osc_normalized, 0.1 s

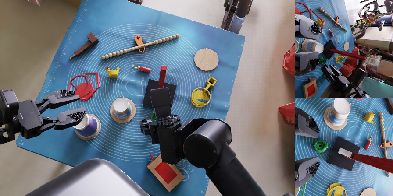R 337 53 72, 34 25 -91, 59 -81 -1, 50. L 252 267 214, 71 -52 -47, -54 -83 11, 31. Camera 165 10 941, 25 12 -96, 43 -90 0

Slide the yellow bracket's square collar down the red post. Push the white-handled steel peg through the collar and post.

[0.056, -0.053, 0.032, 0.016, -0.009, -0.060, -0.22, 0.068, -0.115, -0.067, -0.111, 0.045, 0.112, 0.27]
